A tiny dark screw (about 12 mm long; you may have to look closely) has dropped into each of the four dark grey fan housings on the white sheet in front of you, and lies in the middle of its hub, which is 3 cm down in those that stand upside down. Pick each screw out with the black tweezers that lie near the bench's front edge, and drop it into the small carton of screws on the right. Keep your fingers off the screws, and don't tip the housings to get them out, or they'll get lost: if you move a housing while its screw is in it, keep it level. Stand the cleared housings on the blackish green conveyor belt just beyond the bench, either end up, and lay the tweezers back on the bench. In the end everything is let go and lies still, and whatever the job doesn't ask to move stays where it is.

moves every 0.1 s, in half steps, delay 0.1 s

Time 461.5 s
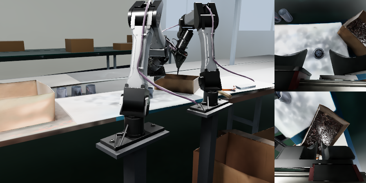C514 R558549595455589498496500600013 L512558552465550579591500541084

L506540491493496495500
L504548491491494496500
L503542491491496497500
L501536494493496497500
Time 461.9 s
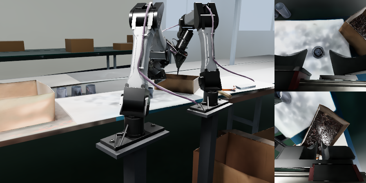C514 R558549595455589498496500600013 L513564551464554576590500543084

L501528496495496497500
L501526496495496497500
L501524496495496497500
L499516496
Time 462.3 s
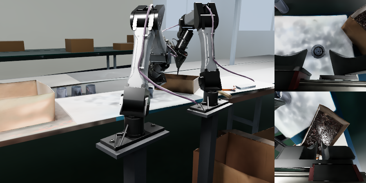C514 R558549595455589498496500600013 L513568551463556575590500545084

L499516496
L501518496
L499520496496498499500
L502518498
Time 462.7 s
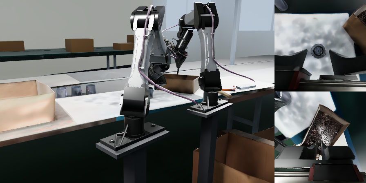C514 R558549595455589498496500600013 L513570550463557574589500545084

L502510500
L502504500
hold
hold
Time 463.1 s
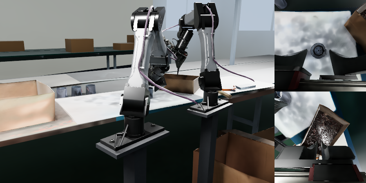C514 R558549595455589498496500600013 L513571550463557573589500546084

hold
L500502500500500498460
R500496502 L500502500500500498460
R500492502 L500502500500500500477
R500488502 L500502500500500500491
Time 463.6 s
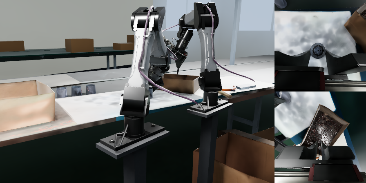C514 R558548595455589499496500600013 L513571550463557573589499546053

R500484500 L500502500500500500491
R500482500 L500502500500500500491
R500480500 L500498500
R500480502 L500496502
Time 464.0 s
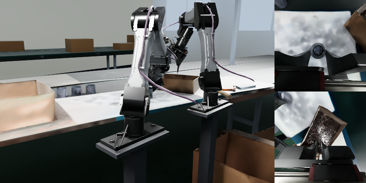C514 R558545595455589499496499600013 L513571550463557573589499546053

R500482500 L500478502502502502490
R500484502 L501462504505504503490
R500486500 L499436506509506504490
R500488502 L499412508513508506490
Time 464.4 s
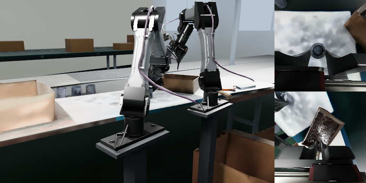C514 R558540595455589500496499600013 L513571550463557573589500546053

R498494498 L496398513518510507490
R495498495 L493390516519510505490
R484502477497498505500 L474410525515508503490
R471500461498496511500 L460428536511506502490
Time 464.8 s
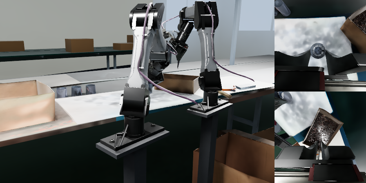C514 R558538595454589500496498600013 L513563550464553576591501542053

R460502438495494515500 L440440549508504501490
R448496426497492519500 L430440563510504498490
R444494427500492520500 L438448564508506499490
R444496423498492521500 L440466562504508499490
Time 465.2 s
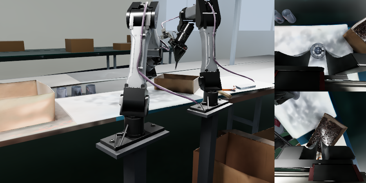C514 R553539587449586497494499600013 L503559556462552577590500544053

R443498421496492521500 L440476562500510500490
R440500417494492521500 L434476563500508498490
R438500416492492524500 L430470565502508498490
R440500413492492524500 L431468567504508497490
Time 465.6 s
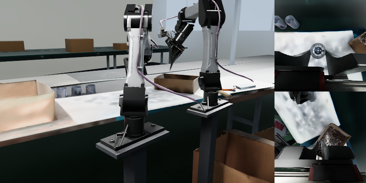C514 R544538575439579495489497599013 L490559564462555575589501545053

R442502413492492524500 L433468567504510499490
R441502411490492522500 L432470565504510499490
R441502411488492523500 L432472565502510500490
R443502411488492523500 L430472565504508499490
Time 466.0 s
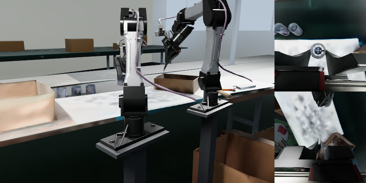C514 R536538565432573492484496599013 L479559572462556574589501545053

R445506410486494523500 L428476566504508499490
R447508408485494521500 L428482564504508499490
R449510408483494519500 L429486559504508499490
R451518407481494518500 L437492554504508499490
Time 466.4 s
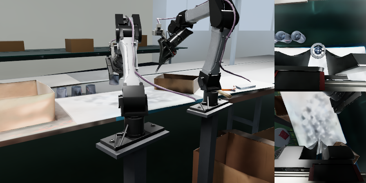C514 R526538553423562488479493597013 L466561581463558572589501546053

R453528407479494518500 L444498551506510501490
R456536404477494516500 L448500550506510501490
R461548407476496514500 L458504540504508501490
R464558413475496510500 L465502533504508501490
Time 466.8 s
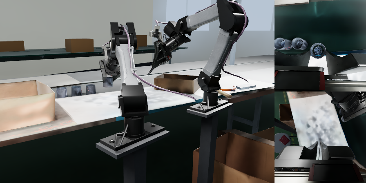C514 R517540543417553484475490596013 L458566587463559572589501545053

R469568416475496507500 L473500529506508501490
R482560432476498502500 L478490526506506501490
R487566439478500500500 L482492522506506501490
R484572444482500503500 L483492517509506503490
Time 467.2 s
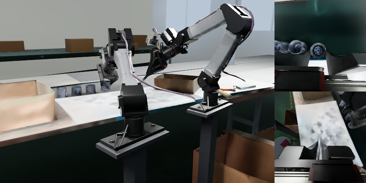C514 R510548533413544478472493596013 L456571589464560571590501544053

R483584438482498501500 L483496517509506503490
R490596443481500495500 L484502513506504501490
R494604452481502493500 L487516508
R505582469484506489500 L489510508
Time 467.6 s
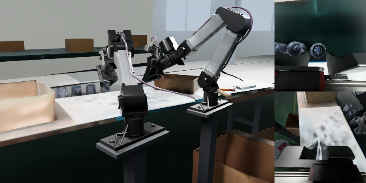C514 R505556526410535473468491594013 L455573590464559572590500544053

R512572477485506484500 L489502508504504501490
R510558486492506491500 L489498506504504501490
R512556488492504491500 L489500506504504501490
R520556486492504489500 L490504502
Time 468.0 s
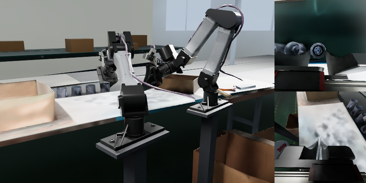C514 R504564524411535472469495595013 L455574591464558573590500544053

R519546491494504491500 L490506500
R519542493497504492500 L490506500
R519540493497504492500 L490502500
R519540493497502492500 L490502502
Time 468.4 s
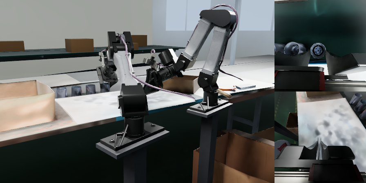C514 R505569523411536472469497595013 L455574591464558573590500544053

R519540495497502492500 L492502499
R521538494497502492500 L494502499
R519532493497502494500 L500500500
R519530491
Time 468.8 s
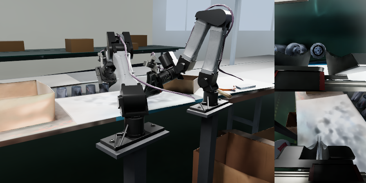C514 R506572523411537472469498595013 L453575591465557574590500543053

R519532493
R521530490497500494500
R521528490497500494500
R519526491
